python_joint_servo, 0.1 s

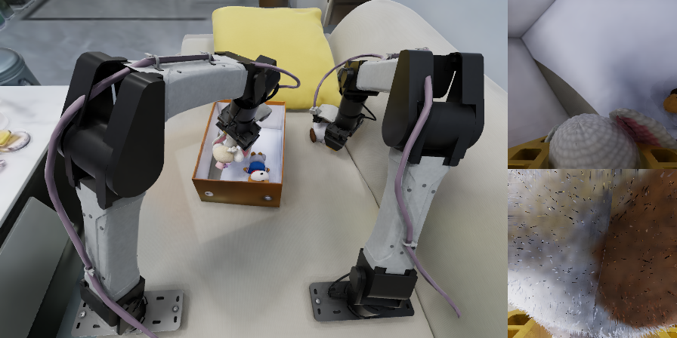R joints -7 124 91 -50 7 -54, 433 -298 17, 12 -12 -99, 72 -68 17, 49. L joints -35 119 97 -58 -17 9, 388 18 87, 31 15 -94, -63 -71 -32, 42. Camera -52 -1 559, 58 -4 -82, -5 -100 1
right.servo_j([-0.117, 2.161, 1.586, -0.864, 0.114, -0.936])
right.gripper.move(0.049)
left.servo_j([-0.619, 2.077, 1.687, -1.004, -0.299, 0.159])
left.gripper.move(0.042)

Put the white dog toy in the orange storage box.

right.servo_j([-0.110, 2.156, 1.589, -0.872, 0.111, -0.938])
right.gripper.move(0.039)
left.servo_j([-0.624, 2.127, 1.584, -0.913, -0.325, 0.175])
left.gripper.move(0.039)
